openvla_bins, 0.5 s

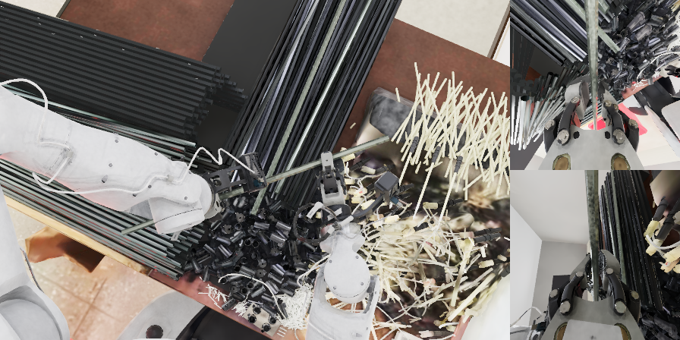R 143 -25 1014, -8 -90 44, 27 40 87, 14. L -71 56 1037, 24 5 97, 32 94 -13, 12. Camera 1216, 0 -24 -97

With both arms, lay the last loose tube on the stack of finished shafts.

127 85 139 128 115 80 13 147 124 129 115 121 80 1
